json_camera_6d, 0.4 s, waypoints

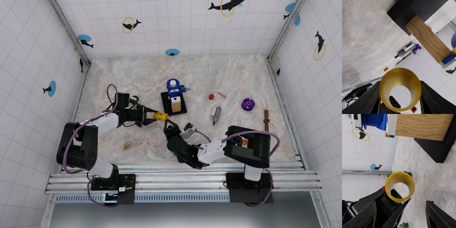R -10 49 923, -34 -68 64, 24 60 76, 51. L -77 8 968, 85 3 52, 13 -98 -16, 39. Camera 945, -4 -49 -87
{"right": {"position": [-0.010, 0.049, 0.923], "rotation": [0.907, -0.419, 0.040, 0.243, 0.598, 0.764], "gripper": 0.051}, "left": {"position": [-0.077, 0.008, 0.968], "rotation": [-0.504, -0.204, 0.840, 0.128, -0.979, -0.161], "gripper": 0.039}}

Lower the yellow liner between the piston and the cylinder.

{"right": {"position": [-0.020, 0.037, 0.934], "rotation": [0.906, -0.420, 0.044, 0.240, 0.598, 0.765], "gripper": 0.050}, "left": {"position": [-0.077, 0.008, 0.968], "rotation": [-0.504, -0.203, 0.840, 0.128, -0.979, -0.161], "gripper": 0.028}}
